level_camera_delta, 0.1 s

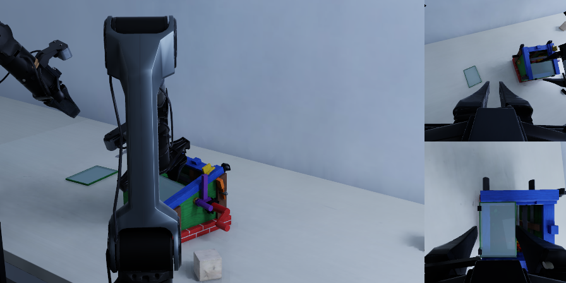R -109 489 1226, 0 90 44, 72 -31 62, 79. L -298 369 1373, 58 74 33, 50 0 -87, 22. Camera 577, 0 31 95, 100 0 0

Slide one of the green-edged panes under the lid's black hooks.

R499498500501499500499 L500500500500500500501
